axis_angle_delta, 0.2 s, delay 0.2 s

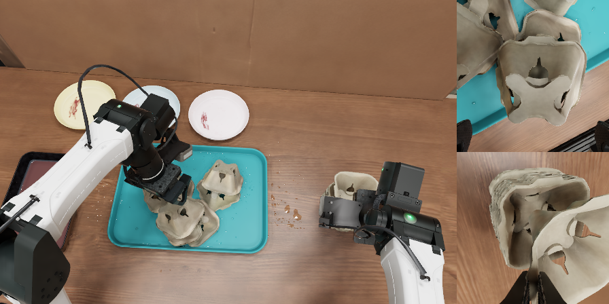R 291 -325 168, 40 -15 -90, 91 -3 41, 8. L 304 100 160, -16 -21 -96, -41 -87 26, 86. Camera 51 -42 847, 47 2 -88, 7 -100 2

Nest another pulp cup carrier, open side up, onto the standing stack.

right position: -0.1 -0.3 -2.6; rotation: -0.24 -0.85 -0.47 2.2; gripper: 0.0
left position: -1.3 -0.6 -3.2; rotation: -0.96 -0.27 -0.08 1.8; gripper: 8.6
